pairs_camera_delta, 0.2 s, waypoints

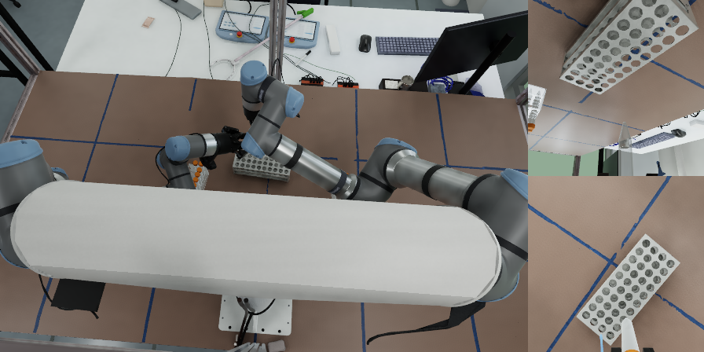R -29 -165 1257, 0 42 91, 51 78 -36, 21. L -53 -133 1294, 72 -16 67, -51 -79 35, 36. Camera 1394, 0 -42 -91

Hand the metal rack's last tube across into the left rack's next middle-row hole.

R: position x=+0 y=+0 z=+0 rotation rx=+0.0 ry=+0.0 rz=-0.1 grip=-21 | L: position x=+6 y=-6 z=-6 rotation rx=-0.1 ry=-0.1 rz=+0.0 grip=+1
